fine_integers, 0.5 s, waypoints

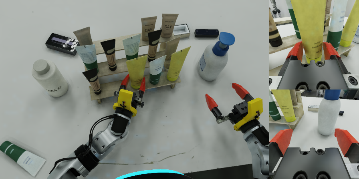R 293 -261 89, 95 27 -18, 27 -96 -1, 87. L 368 -20 86, 91 -41 -2, -42 -91 -1, 39. Camera 83 20 639, 41 -5 -91, -12 -99 0
29269,-26103,8855,-22587,-3033,-18867,8660,36818,-2022,8584,20098,-4487,19722,3893

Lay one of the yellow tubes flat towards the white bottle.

29287,-26158,8820,-22625,-3001,-18848,8660,36552,-1969,10568,20077,-4415,19704,2986
